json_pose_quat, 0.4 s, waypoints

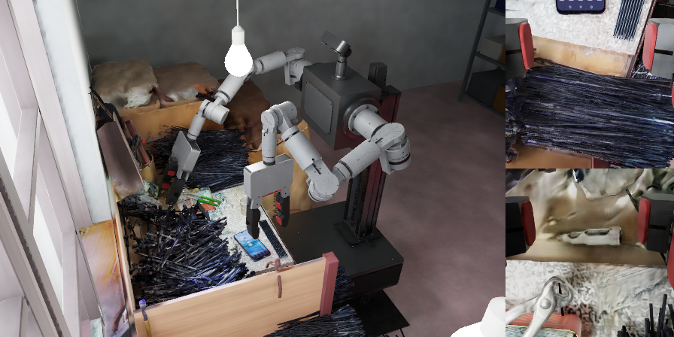R 728 -174 49, 46 2 -89, 5 -100 0, 106. L 435 318 167, 0 3 -100, -99 -14 0, 106. Camera 922 1469 1288, -29 -77 -56, -94 35 0
{"right": {"position": [0.728, -0.174, 0.049], "rotation": [0.004, -0.972, -0.024, -0.235], "gripper": 0.106}, "left": {"position": [0.435, 0.318, 0.167], "rotation": [0.011, -0.756, 0.655, 0.009], "gripper": 0.106}}

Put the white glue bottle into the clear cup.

{"right": {"position": [0.732, -0.178, 0.043], "rotation": [0.000, -0.971, -0.026, -0.238], "gripper": 0.105}}
